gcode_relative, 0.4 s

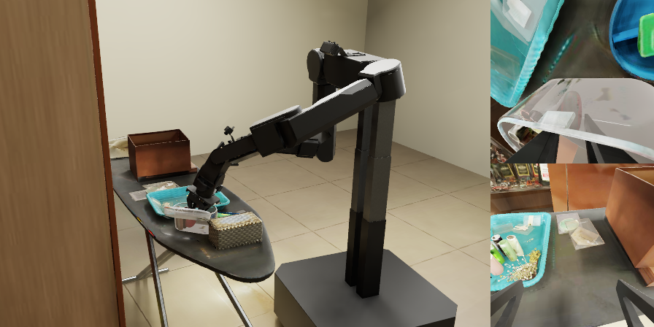R 449 -239 107, 93 -2 -36, -3 -100 -2, 99. L 635 103 47, 32 -22 -92, -59 71 -38, 26. Camera 1033 1686 823, -32 -88 -34, -94 34 0

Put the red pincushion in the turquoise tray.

T2 G91 G1 X-3.5 Y-0.2 Z-2.8 A0.8 B0.9 C0.2 S26.4
